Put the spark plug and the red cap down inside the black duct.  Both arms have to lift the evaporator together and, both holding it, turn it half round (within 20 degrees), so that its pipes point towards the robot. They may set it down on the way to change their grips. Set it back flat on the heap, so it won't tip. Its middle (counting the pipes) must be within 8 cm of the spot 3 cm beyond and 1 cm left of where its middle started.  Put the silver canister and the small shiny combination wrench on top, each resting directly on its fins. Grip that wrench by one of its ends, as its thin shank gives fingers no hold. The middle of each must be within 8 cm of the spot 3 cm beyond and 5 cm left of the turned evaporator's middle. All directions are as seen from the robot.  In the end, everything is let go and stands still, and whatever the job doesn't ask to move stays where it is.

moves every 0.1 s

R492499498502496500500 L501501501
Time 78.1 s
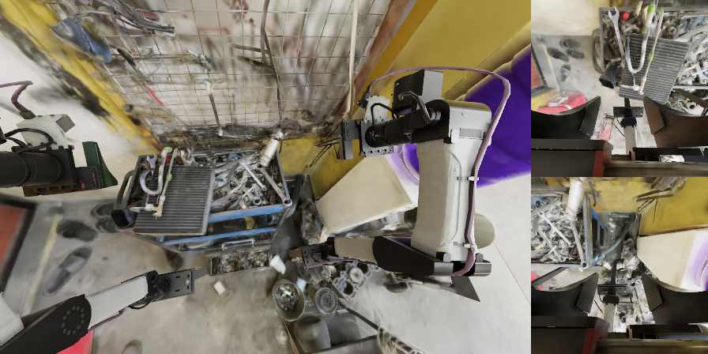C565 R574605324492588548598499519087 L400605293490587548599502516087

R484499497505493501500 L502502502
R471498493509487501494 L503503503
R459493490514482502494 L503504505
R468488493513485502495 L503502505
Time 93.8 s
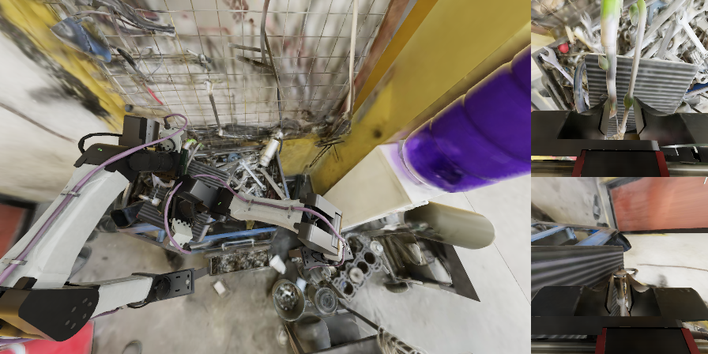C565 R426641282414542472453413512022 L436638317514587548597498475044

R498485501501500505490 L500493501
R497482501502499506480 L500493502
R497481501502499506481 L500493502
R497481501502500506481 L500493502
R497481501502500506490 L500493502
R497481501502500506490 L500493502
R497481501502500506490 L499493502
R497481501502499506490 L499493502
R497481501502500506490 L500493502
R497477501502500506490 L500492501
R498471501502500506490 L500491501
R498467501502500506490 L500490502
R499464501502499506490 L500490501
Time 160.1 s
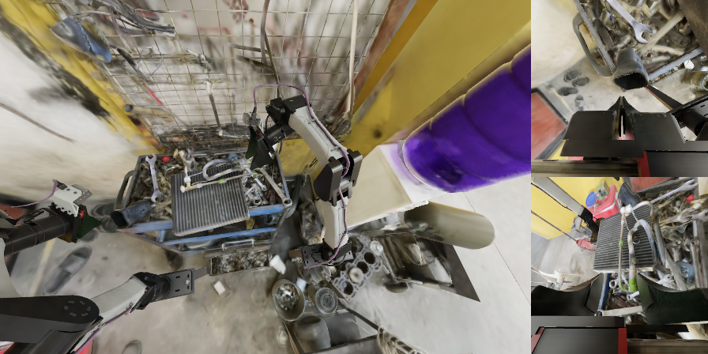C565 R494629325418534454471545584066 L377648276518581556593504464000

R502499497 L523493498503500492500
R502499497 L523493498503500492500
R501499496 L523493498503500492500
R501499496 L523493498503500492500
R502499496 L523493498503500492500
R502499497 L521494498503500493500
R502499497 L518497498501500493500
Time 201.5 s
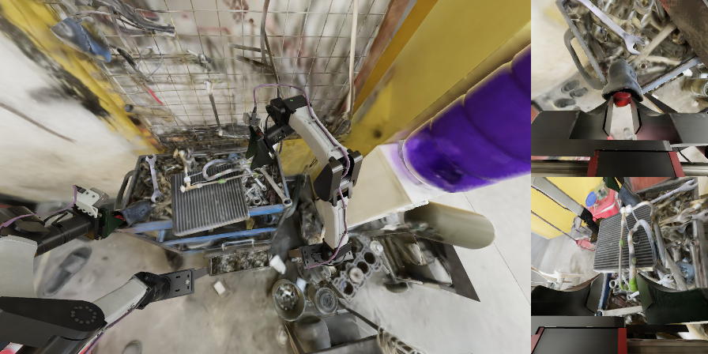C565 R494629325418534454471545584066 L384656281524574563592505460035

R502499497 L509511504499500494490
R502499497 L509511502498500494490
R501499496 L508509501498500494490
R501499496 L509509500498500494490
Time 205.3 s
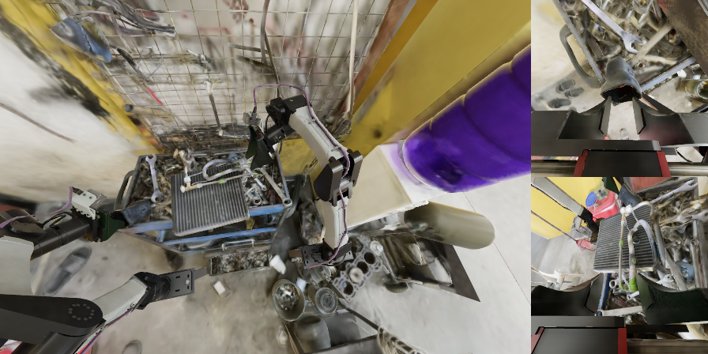C565 R494629325418534454471545584066 L384654278525573563593501462043

R501500497 L491464472
R502499497 L495465470499503498500
R502499497 L498467471499504497500
R502499497 L500470472499504497500
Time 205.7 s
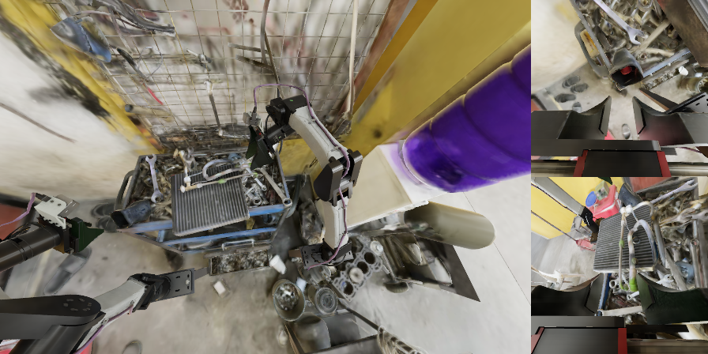C565 R494629325418534454471545584066 L378645272523573564593503463043

R501499496 L505479480499504497500
R501499496 L509487487499504496500
R501499496 L510494493499503496500
R502499497 L506495495499502497500
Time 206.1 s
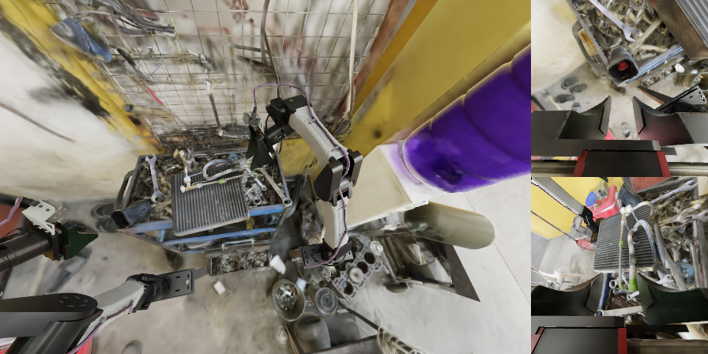C565 R494629325418534454471545584066 L379641268526573563592501460043

R502499497 L504494496
R502499497 L503494496
R501500496 L502494496
R501499496 L502494496
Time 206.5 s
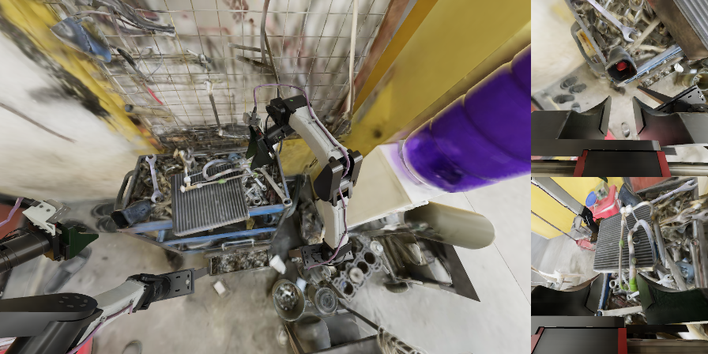C565 R494629325418534454471545584066 L379641267527573563592501460043

R501500497 L501494497
R502500497 L501494497
R502499497 L501494497
R501499497 L501494497
R501500496 L501494497
R501500496 L501496497
R502499497 L502498497
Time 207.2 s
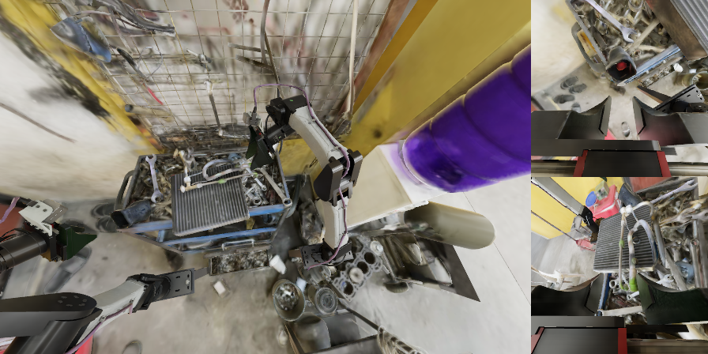C565 R494629325418534454471545584066 L379640267527573563592500460043

R502500497 L502499498
R502499497
R501499496
R501499496
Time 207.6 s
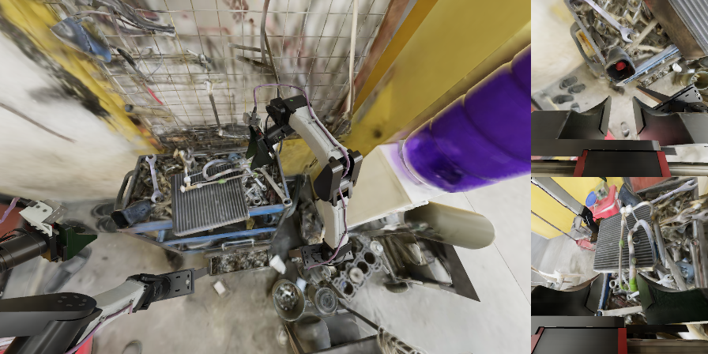C565 R494629325418534454471545584066 L380640267528573562591499460043

R501500497
R502500497
R502500497
R502499497
R501500496
R501500496
R501500496 L508494505501496501500
R502499497 L516487511501492501500
R502500497 L531476520502486502500
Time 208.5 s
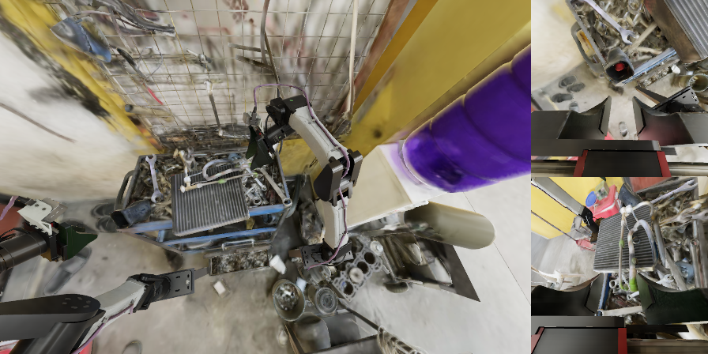C565 R494629325418534454471545584066 L381639267527573563592499462043

R502500497 L542470527503481503500
R501500496 L542473527503479502500
R501500496 L534480524502476501500
R501499497 L523487521500475500500
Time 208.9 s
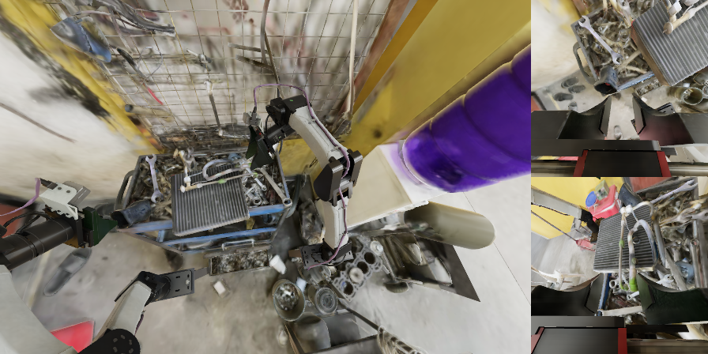C565 R494629325418534454471545584066 L400628275518571568596502471043

R502500497 L520491522500474500500
R502500497 L519491523501474502500
R502499497 L518490524503473504500
R501499497 L517491525504473505500
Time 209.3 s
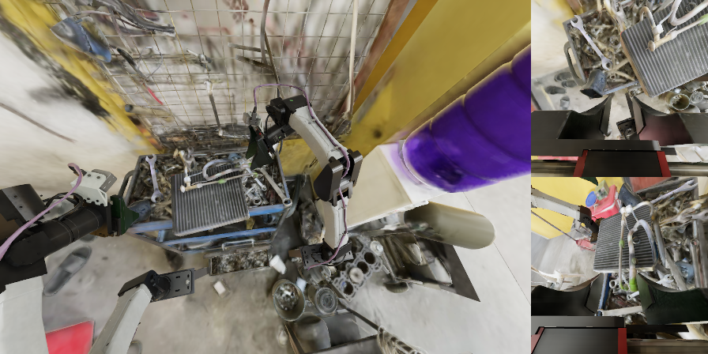C565 R494629325418534454471545584066 L414626280512575565598501481043

R501500496 L516491527506472505500
R501500496 L516491528507471505500
R502500497 L517492529509471505500
R502500497 L518492531511472505500
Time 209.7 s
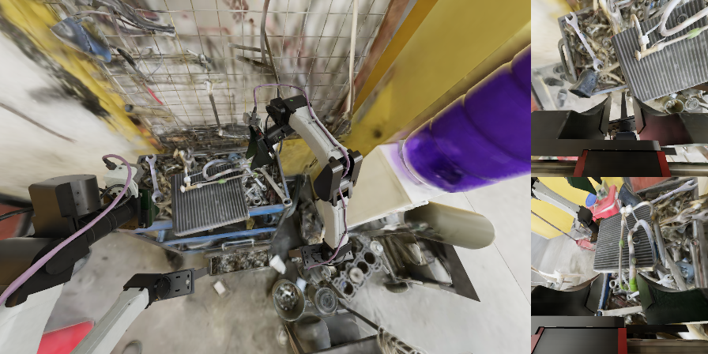C565 R494629325418534454471545584066 L427627283503577563600504491043

R502500497 L519490534512472504500
R501500496 L521488536514473504500
R501500496 L524484537516474503500
R501500497 L526482536517475502500
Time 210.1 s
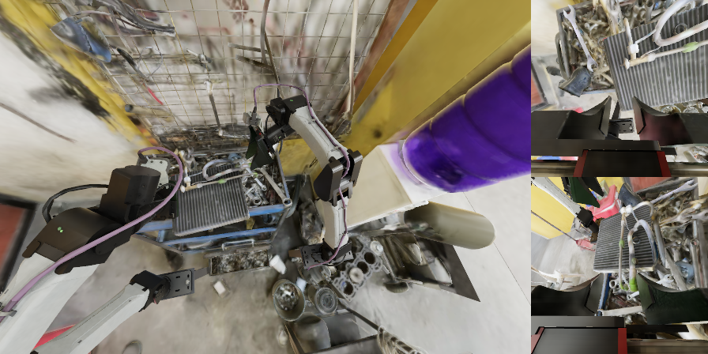C565 R494629325418534454471545584066 L438630289490579560599510504043

R502500497 L515481530518479500500
R502500497 L509487530516481500500
R502499497 L506492530515483500500
R501500496 L509494533514486500500
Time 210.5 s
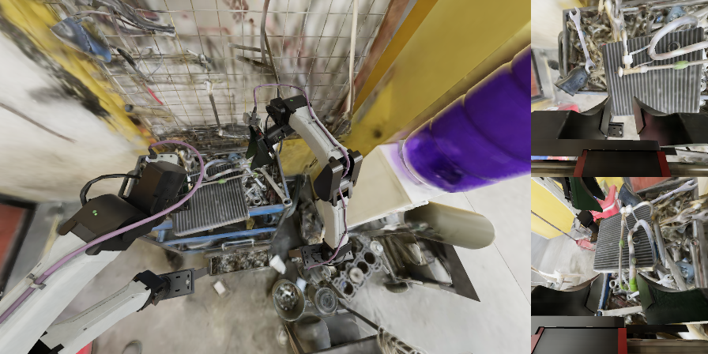C565 R494629325418534454471545584066 L442631293481577561598512516043

R501500496 L511493532514488500500
R501500497 L506491530515490499500
R502500497 L503489528516492499500
R502500497 L500490527515493499500
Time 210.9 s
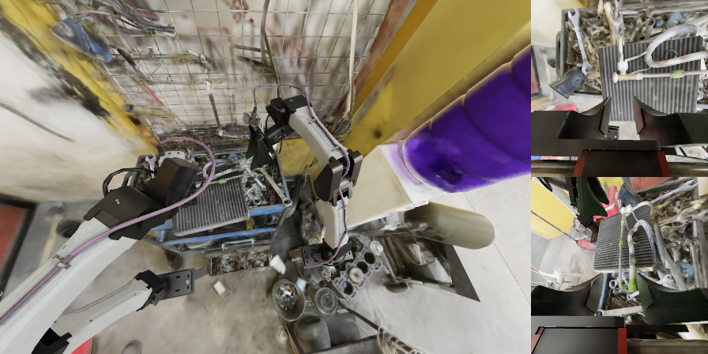C565 R494629325418534454471545584066 L444632297478576561597512519043

R502500497 L499492526514494499500
R501500496 L498496524512494500500
R501500496 L496498523511494501500
R501500497 L496500522510494501500
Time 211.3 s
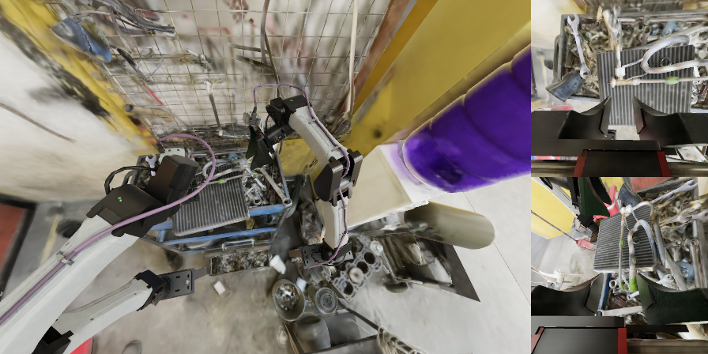C565 R494629325418534454471545584066 L445632300479575563597510521043

R502500497 L496499519510495501500
R502500497 L496497517510495501500
R502500497 L496496515509496502500
R501499496 L497495514509496502500
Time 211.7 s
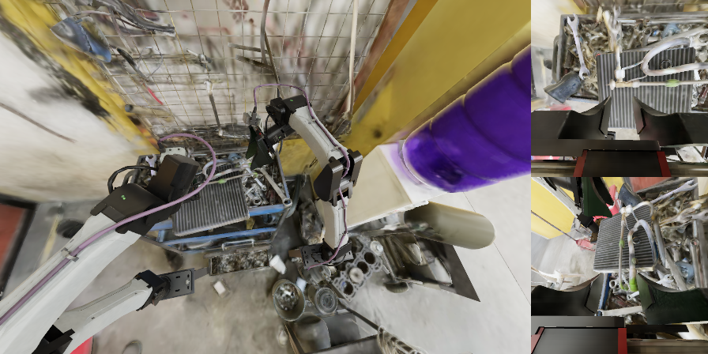C565 R494629325418534454471545584066 L445633301479574563597509522043

R501500496 L496495514509496502500
R501500497 L496495514509496502500
R502500497 L496495514509496502500
R502500497 L496495514509496502500
R501500497 L496495514509496502500
R501500497 L496495513508496502500
R501500497 L497494511507496501500
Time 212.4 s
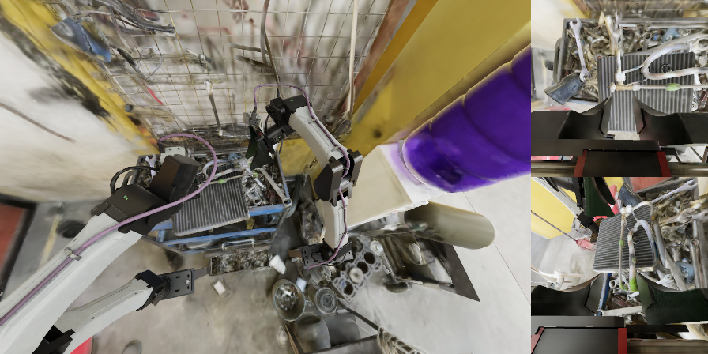C565 R494629325418534454471545584066 L444633303477572565597510524043

R502500497 L498495508506497501500
R502500497 L499496506504498500500
R501500497 L499497505504498500500
R501500496 L500497505503499500500
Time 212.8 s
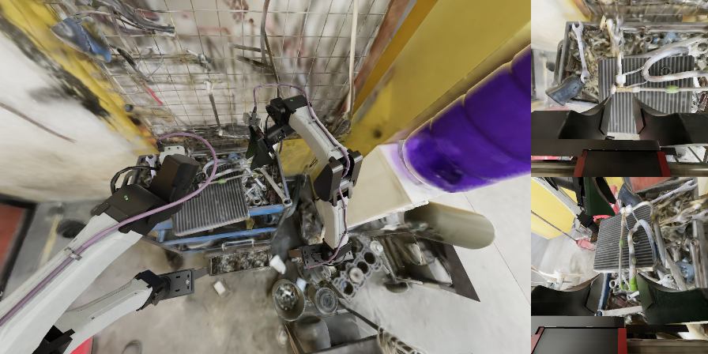C565 R494629325418534454471545584066 L444633303476571566596510524043

R501500497 L500497505503499500500
R502500497 L500497504503499500500
R502500497 L500497504503499500500
R501500497 L500497504503499500500
R501500496 L500497504503499500500
R501500497 L500497504503499500500
R502500497 L500497504503499500500
R502500497 L500498502
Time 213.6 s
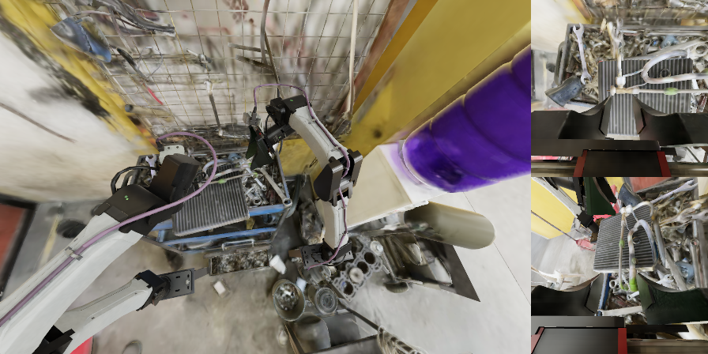C565 R494629325418534454471545584066 L444632304475569568596510525043

R501500497 L500498501
R501500496
R501500496
R502500497
R498506494 L498502506
R494513491498501499500 L496506511
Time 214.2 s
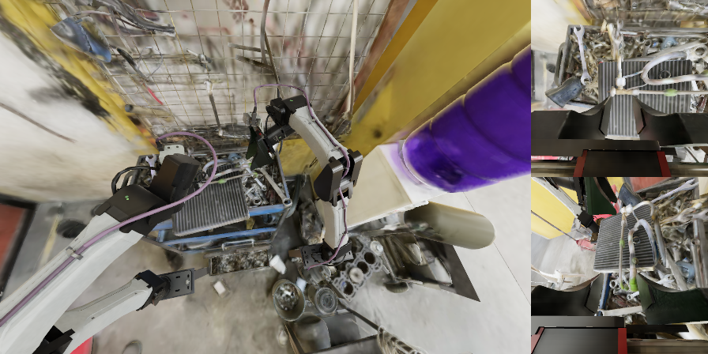C565 R494629323418534453472548583066 L443633305475569568596509526043

R491520490 L495510515
R484524497504502502500 L496513517
R480519509511501506500 L500511513
R478520514514501507500 L502510512499503498500
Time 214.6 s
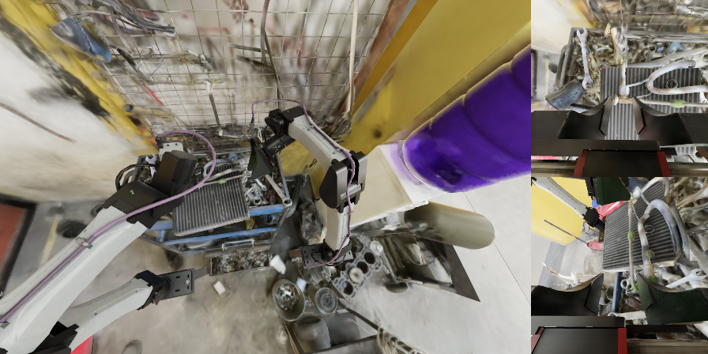C565 R495634316420534450477559577066 L440635309472568568595511528043

R478519518515501508500 L503509511499503498500
R479520516515501508500 L503511511499503497500
R480516517515500508500 L504510508498503497500
R480517518515500508500 L505509507498503497500
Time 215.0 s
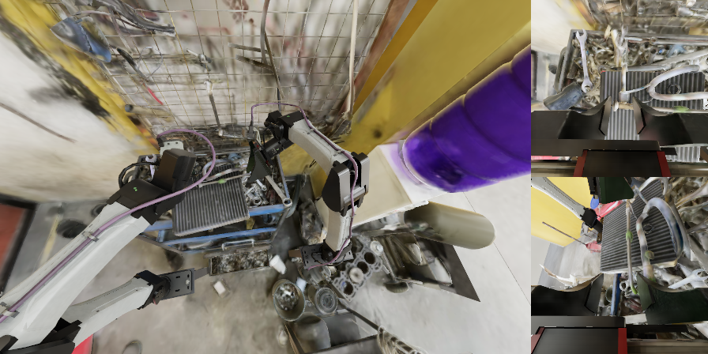C565 R494636315419534452479560578066 L439637312472568568595511528043

R480519518515499508500 L505508507499503497500
R480522517515499508500 L505509507499503497500
R479525516515498508500 L504509507499503497500
R478527516514498507500 L505509507498503497500
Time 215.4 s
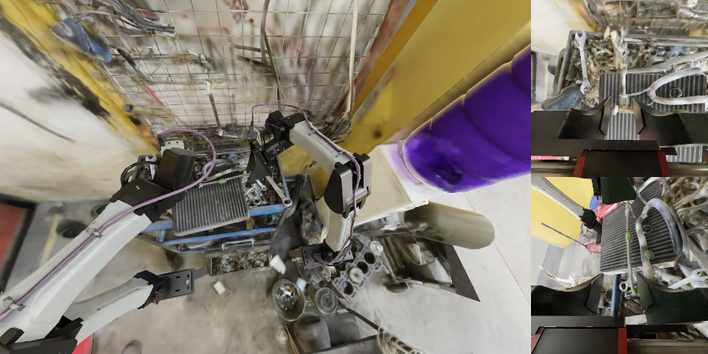C565 R494636315418533453479559578066 L439639313472567568595511528043

R478528516514498507500 L505508506498503497500
R478528516514498507500 L505507504498503497500
R478527516514497507500 L506505502499503497500
R479527517514497506500 L506505502499503497500
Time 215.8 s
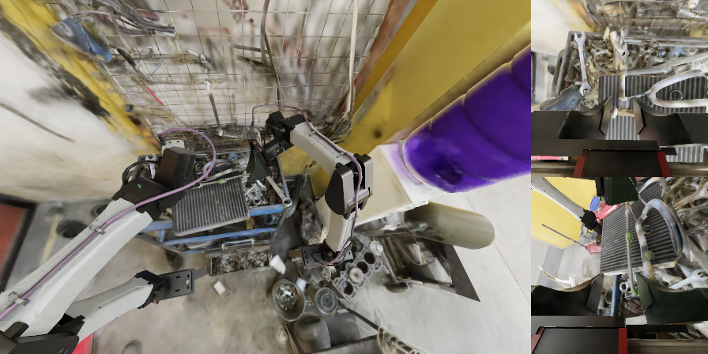C565 R494636315418533454479559578066 L439640314472567568595511528043

R479527517514497506500 L506505501498503497500
R479527517514497506500 L506504501498503497500
R479527517514497506500 L506503501498503497500
R479527517514497506500 L506503501498503497500
R479527517514497506500 L506503501498503497500
R479527517514497506500 L505503501498503497500
R479527517514497506500 L505503501498503497500
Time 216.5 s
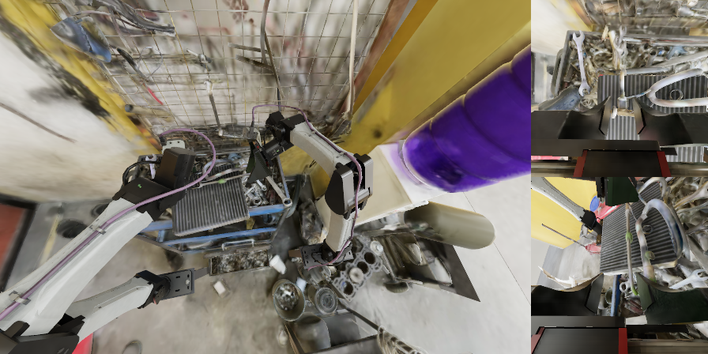C565 R494636315418533454479559578066 L439640314473568568596511527043

R479527517514497506500 L505503501499502498500
R479527517514497506500 L505502501
R479527517514497506500 L504502501
R479527517514497506500 L504502501
R479527517514497506500 L504502501
R479527517514497506500 L504502501
R479527517514497506500 L504502501
R479527517514497506500 L504502501
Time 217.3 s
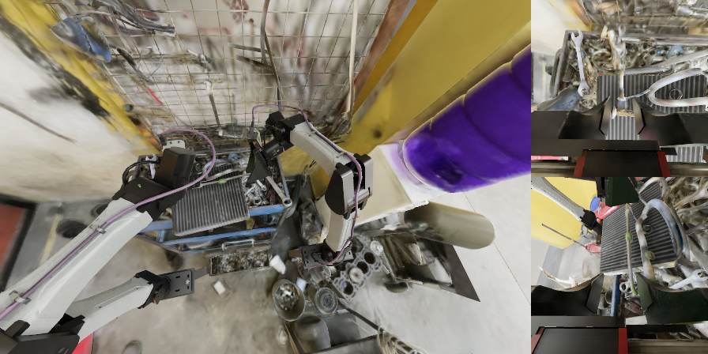C565 R494636315418533454479559578066 L439640315474568568596510526043

R479527517514497506500 L503502501
R479527517514497506500 L502501500
R479527517514497506500
R479527517514497506500
R479527517514497506500
R481520519514497506508 L501502500
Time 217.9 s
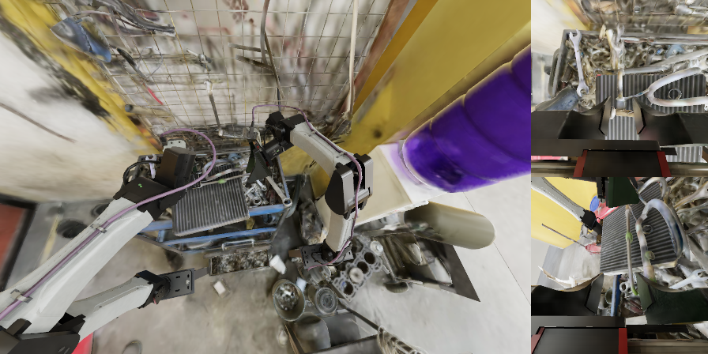C565 R494636315418532454479559578066 L440641315475569568596509526043

R483513521514497506508 L501504499
R485507523514497506510 L501506499
R486502527515497506505 L501507499
R490499527514497506507 L501504500
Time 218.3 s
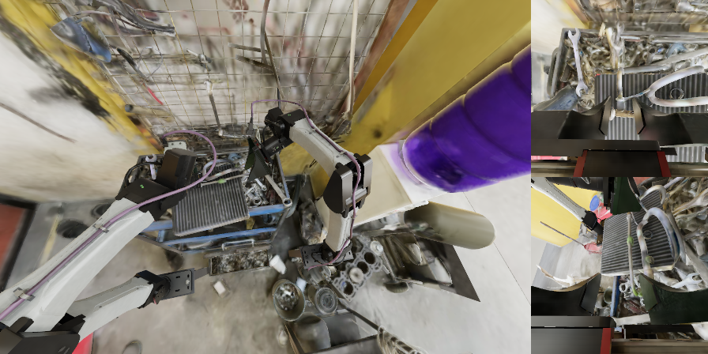C565 R493632316418533453477556580077 L440642314475569568596509526043

R493499526512498505505 L501502500
R494507522509499504500
R493515519508499503500
R493520520508500503500
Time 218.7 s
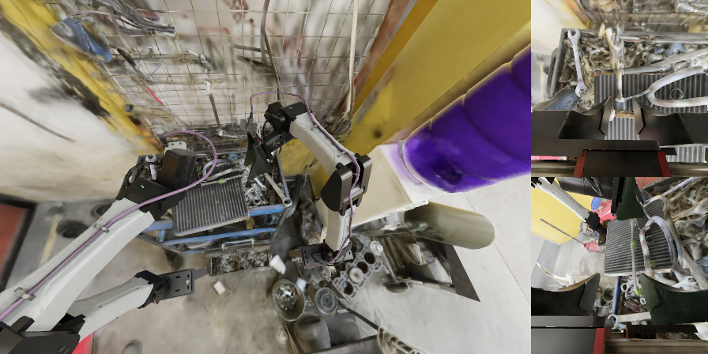C565 R493628316419533452475555580081 L440642315475569568596509526043

R491520522509500503500
R490524523510500504500
R488527522510500504500
R487530522510500504500
R486533521510500504500
